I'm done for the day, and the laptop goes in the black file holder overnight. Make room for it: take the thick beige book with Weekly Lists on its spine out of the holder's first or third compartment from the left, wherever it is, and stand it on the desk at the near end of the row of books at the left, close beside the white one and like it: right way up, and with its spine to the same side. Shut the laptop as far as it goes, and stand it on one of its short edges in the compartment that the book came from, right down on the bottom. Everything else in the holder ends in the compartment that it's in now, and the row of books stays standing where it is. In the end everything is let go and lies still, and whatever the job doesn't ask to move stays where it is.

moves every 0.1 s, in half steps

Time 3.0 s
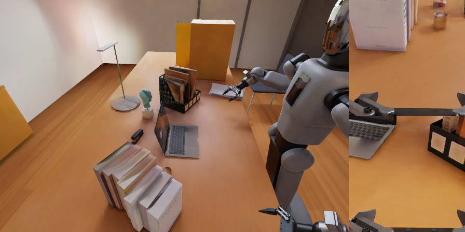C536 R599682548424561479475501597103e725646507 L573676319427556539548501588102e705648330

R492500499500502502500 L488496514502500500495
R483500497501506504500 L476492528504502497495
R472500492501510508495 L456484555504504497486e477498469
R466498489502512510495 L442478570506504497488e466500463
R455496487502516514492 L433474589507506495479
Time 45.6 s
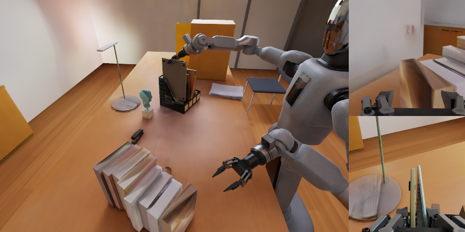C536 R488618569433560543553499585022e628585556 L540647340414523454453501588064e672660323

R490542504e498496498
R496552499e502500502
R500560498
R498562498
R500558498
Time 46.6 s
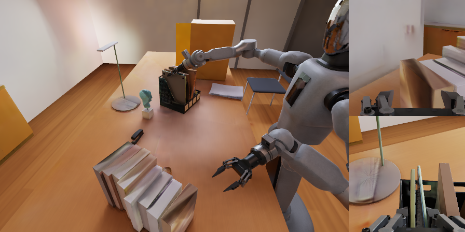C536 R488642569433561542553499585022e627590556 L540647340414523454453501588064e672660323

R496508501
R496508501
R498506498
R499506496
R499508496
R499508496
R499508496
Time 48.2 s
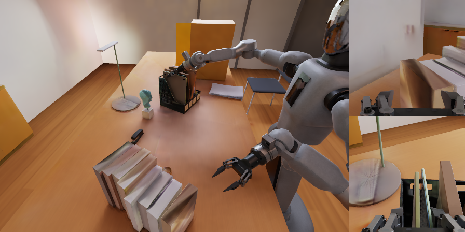C536 R487643569432560543553500585033e627590556 L540647340414523454453501588064e672660323

hold
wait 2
R506482499
R511466494
R516452487
R520448485
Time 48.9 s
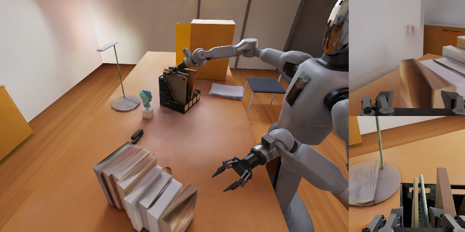C536 R490637568433560543554500584034e629588557 L540647340414523454453501588064e672660323

R533450477500500502506
R546454469500500502506
R560458456500498500509
R567456449500498500507
R560460454500498502508
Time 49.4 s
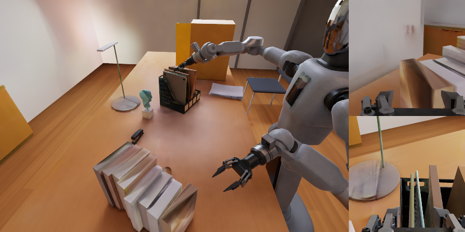C536 R503626559433560544554499584045e638586561 L540647340414523454453501588064e672660323

R548466460500498502505
R534478472
R521484481
R513492492
R506496497
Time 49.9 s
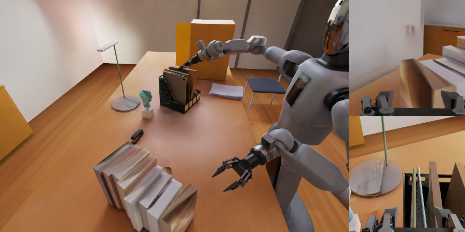C536 R510622554432560543553499585048e642585562 L540647340414523454453501588064e672660323

hold
hold
hold
hold
hold
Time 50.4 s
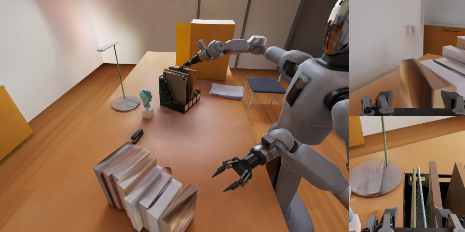C536 R510622554432560543554499584048e642585562 L540647340414523454453501588064e672660323

hold
hold
hold
hold
hold
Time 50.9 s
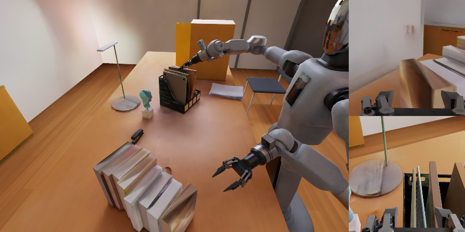C536 R510622554432560543554500584048e643585562 L540647340414523454453501588064e672660323

hold
hold
hold
hold
hold
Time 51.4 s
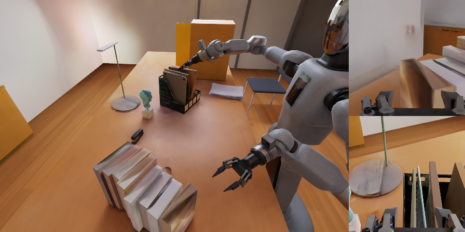C536 R510622554432560543554500584048e643585562 L540647340414523454453501588064e672660323

done
